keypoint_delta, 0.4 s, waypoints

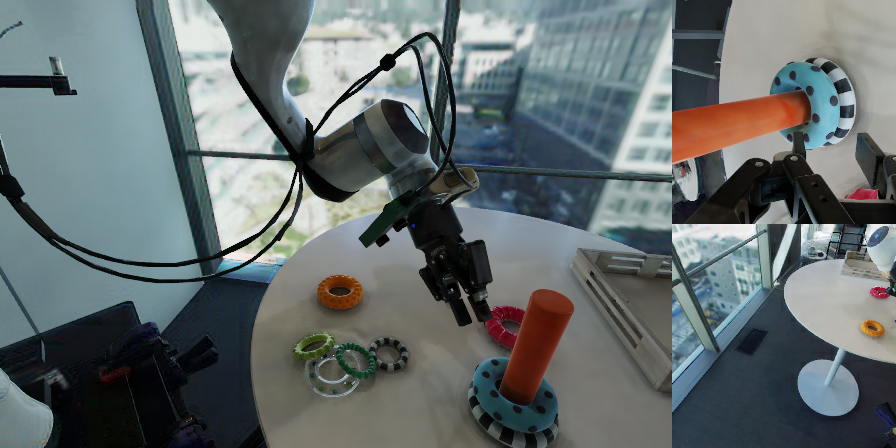R 193 338 356, 30 65 -70, -26 76 59, 42. Camera 432, 0 47 88, 100 0 0

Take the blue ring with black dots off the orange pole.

R515548459500504503503497497
